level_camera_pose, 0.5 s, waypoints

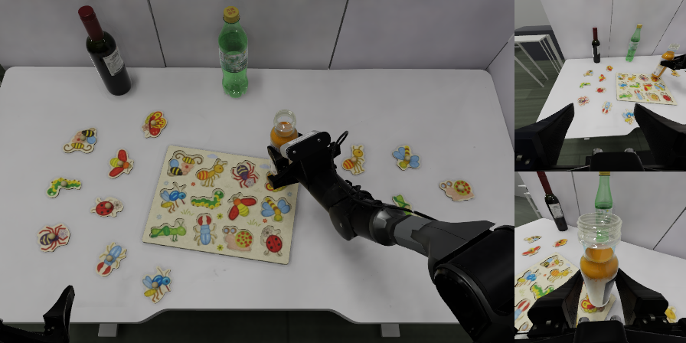R 62 724 406, -46 41 79, 87 1 50, 53. L -308 609 105, 3 54 84, 100 2 -5, 99. Camera 847, 1 90 43, 100 -1 0
R516681351454541579587501550053 L423652276503554584600502495099

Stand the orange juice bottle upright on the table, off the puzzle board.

R522676374464535587592500539012
